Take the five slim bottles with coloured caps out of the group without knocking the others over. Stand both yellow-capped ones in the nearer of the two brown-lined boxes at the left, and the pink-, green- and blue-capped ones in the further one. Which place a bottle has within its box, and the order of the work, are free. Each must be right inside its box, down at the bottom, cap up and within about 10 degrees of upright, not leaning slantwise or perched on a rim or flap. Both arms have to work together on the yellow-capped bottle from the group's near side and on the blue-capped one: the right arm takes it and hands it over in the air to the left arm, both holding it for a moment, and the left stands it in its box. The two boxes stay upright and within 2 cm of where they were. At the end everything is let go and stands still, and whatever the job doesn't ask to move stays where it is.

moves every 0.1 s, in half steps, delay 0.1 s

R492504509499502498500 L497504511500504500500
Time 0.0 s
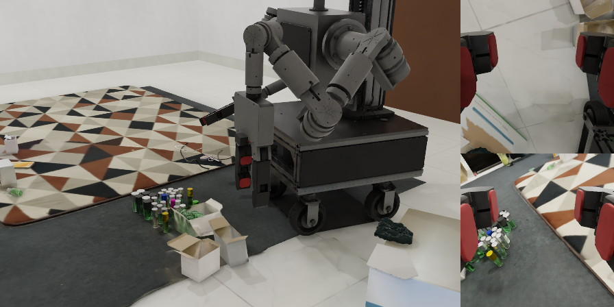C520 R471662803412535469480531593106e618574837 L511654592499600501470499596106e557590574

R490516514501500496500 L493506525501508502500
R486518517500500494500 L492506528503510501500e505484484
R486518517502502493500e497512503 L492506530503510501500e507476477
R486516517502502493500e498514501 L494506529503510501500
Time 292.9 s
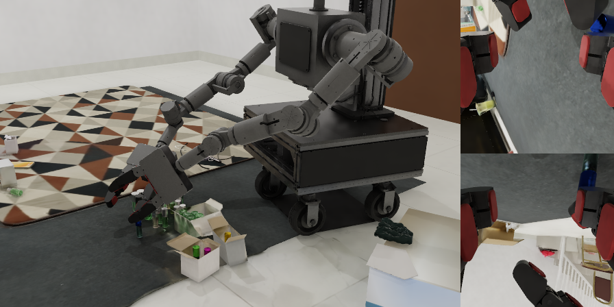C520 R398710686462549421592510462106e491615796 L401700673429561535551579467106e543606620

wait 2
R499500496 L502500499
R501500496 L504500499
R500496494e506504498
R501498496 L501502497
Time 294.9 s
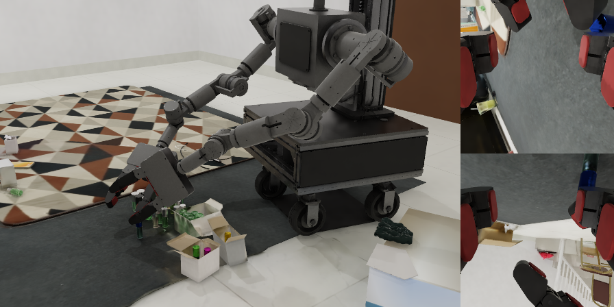C520 R398709684462550422592512462106e494617796 L402700671428559537550581468106e544607616

R501498497e514510504 L501500497506498498500e504506501
R503498495503500501500 L501502497
R503498495504500499500 L503500501506500500500
R501498497 L503500497506500500500
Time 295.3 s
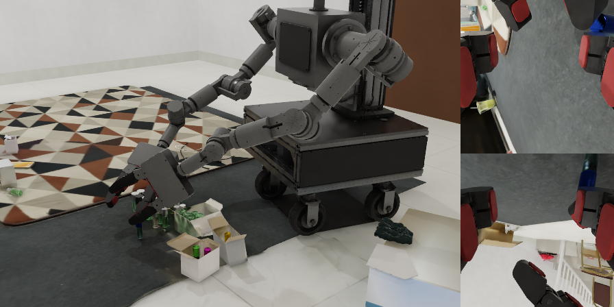C520 R399709683461551424592513462106e495619796 L402700670428558538549582470106e544607615

R501498497503500501500 L503500497508498500500
R501496496503502501500 L501500497506498500500
R501498496 L501502497506498500500
R501498496504500499500 L503502497506498500500
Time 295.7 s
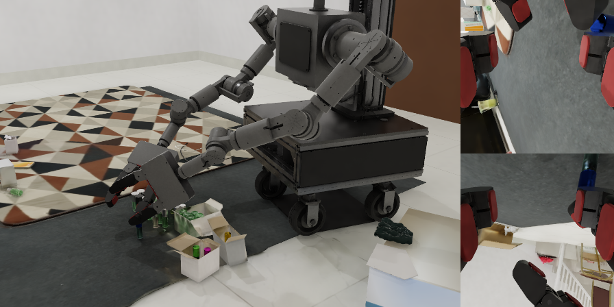C520 R399708682460553425591515462106e497619797 L402699669427556539549583473106e545608615

R501498496 L504502499506500500500
R501498496504500501500 L502502499
L501500504
hold
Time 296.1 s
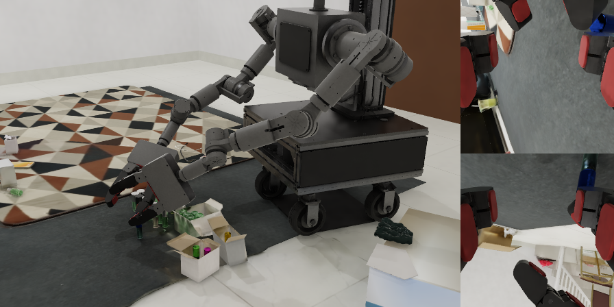C520 R399708681461555426591516463106e497619796 L402700668426554541548584475106e545608615

hold
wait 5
R500500500
R501500502 L503502501
L503502501
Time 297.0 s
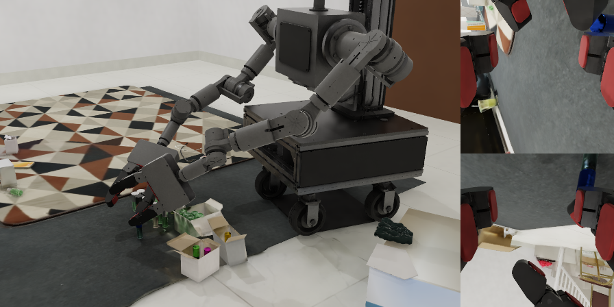C520 R399708681460555426591516463106e497619796 L402700668427554541548584475106e545608616

R503500501 L502502499
hold
L502500499
hold
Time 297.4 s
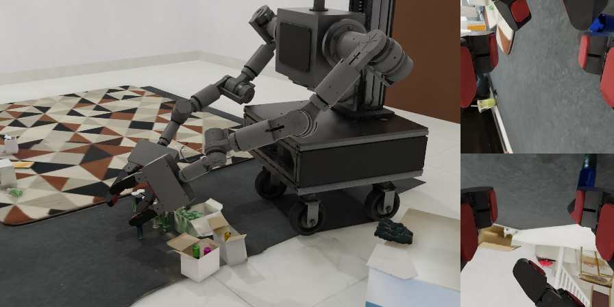C520 R399708681460555426591516463106e497620797 L402700668427554541548584476106e545608616

hold
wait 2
R501500502 L500502500
R501502502 L500502500
R503502503 L500502500
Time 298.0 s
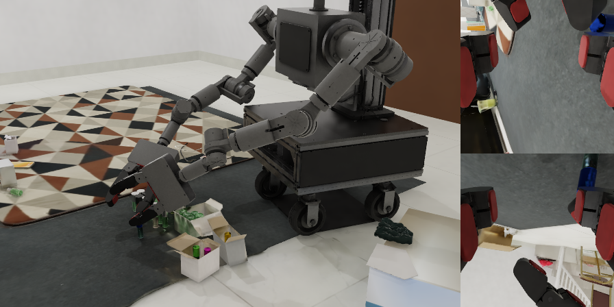C520 R399708682460555426591516463106e497620797 L403700668427554541548584476106e545608616

L499502496
R503500503
R501500504 L499500496
R502498506 L498500494
